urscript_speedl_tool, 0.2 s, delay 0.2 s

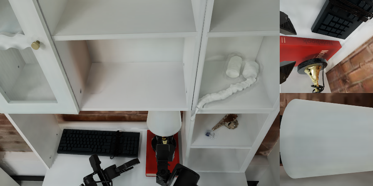R 52 990 674, 4 2 100, 100 1 -4, 25. L -99 1155 564, 70 46 55, 56 -83 -2, 60. Camera 1239, -5 75 66, 100 6 0

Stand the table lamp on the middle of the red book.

speedl(in_tool([-0.042, -0.001, -0.001, 0.00, 0.00, 0.00]), a=5) # right
rq_move(255) # right
speedl(in_tool([-0.002, -0.001, -0.058, 0.00, 0.00, 0.00]), a=5) # left
rq_move(113) # left
